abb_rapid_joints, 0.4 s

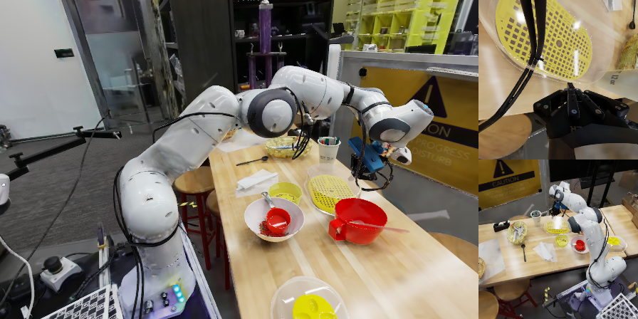R joints -1 49 -13 -65 36 100 -14, 721 -12 35, -10 45 -89, 18 89 43, 0. Camera -4 -505 551, 39 79 -47, 88 -47 -6
MoveAbsJ [-1.1,49.0,-13.2,-65.3,35.5,100.1,-13.5], vmax, fine, tool0;
g_MoveTo 0.0;

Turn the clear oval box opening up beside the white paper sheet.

MoveAbsJ [-0.2,48.5,-12.3,-65.6,34.0,98.5,-17.9], vmax, fine, tool0;
g_MoveTo 0.3;
